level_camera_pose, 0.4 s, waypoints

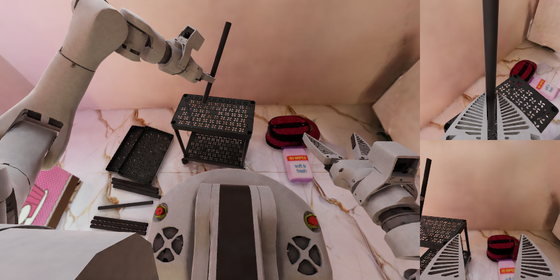R 315 412 279, 7 35 93, 100 -2 -7, 119. L -23 405 569, 47 72 51, 67 9 -74, 17. Base. Head 5 55. Camera 950, -5 82 57, 100 6 0
R579603320507535593600498493119 L494601392547572551567509426017 B500500500 E500500

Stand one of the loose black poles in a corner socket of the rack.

L530605399550565557573503432000
